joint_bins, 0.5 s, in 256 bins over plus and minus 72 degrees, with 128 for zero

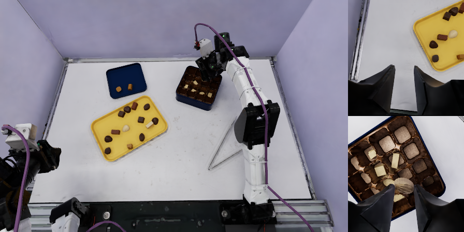R joints 9 142 139 -55 -16 -25, 566 -188 106, 46 34 -82, 61 -79 1, 32. L joints 28 33 45 -47 20 14, 197 358 211, 84 8 -54, 9 -100 0, 30. Camera 25 -43 803, 44 1 -90, -1 -100 -1

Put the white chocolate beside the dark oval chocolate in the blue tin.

128 126 112 142 128 128 77 128 128 128 128 128 128 91
